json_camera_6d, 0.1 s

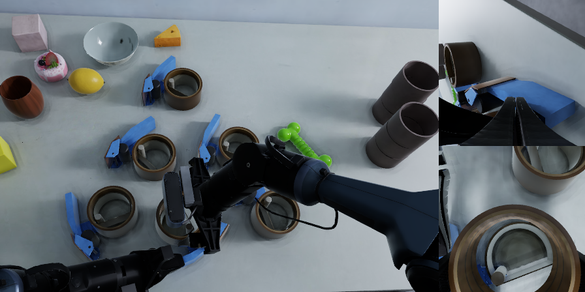R -68 129 643, -57 46 68, -18 -88 44, 87. L -77 206 625, 71 4 71, -61 54 58, 1. Camera 704, 9 -46 -88
{"right": {"position": [-0.068, 0.129, 0.643], "rotation": [-0.798, -0.128, -0.589, -0.183, -0.879, 0.439], "gripper": 0.087}, "left": {"position": [-0.077, 0.206, 0.625], "rotation": [0.361, 0.840, -0.405, -0.610, 0.541, 0.580], "gripper": 0.001}}

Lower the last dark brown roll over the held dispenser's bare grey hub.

{"right": {"position": [-0.069, 0.138, 0.665], "rotation": [-0.818, -0.124, -0.561, -0.169, -0.881, 0.442], "gripper": 0.077}, "left": {"position": [-0.089, 0.218, 0.634], "rotation": [0.355, 0.841, -0.409, -0.655, 0.536, 0.533], "gripper": 0.002}}
